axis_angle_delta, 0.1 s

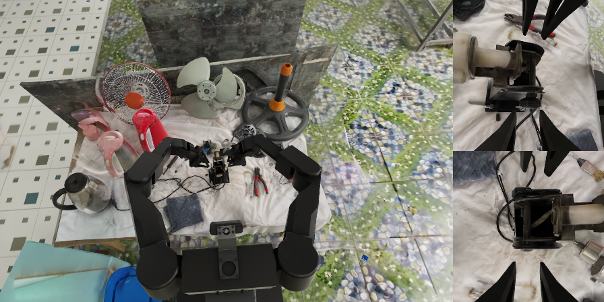R 517 -35 164, -4 51 -86, 100 7 0, 24. L 519 77 166, -18 -66 -73, -94 -9 32, 23. Camera -92 1 1385, 49 -2 -87, -6 -100 -1

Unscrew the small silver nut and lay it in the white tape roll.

right position: 0.0 0.0 0.0; gripper: 2.3
left position: -0.3 -0.1 -0.6; rotation: 0.17 0.71 -0.69 0.9; gripper: 2.4
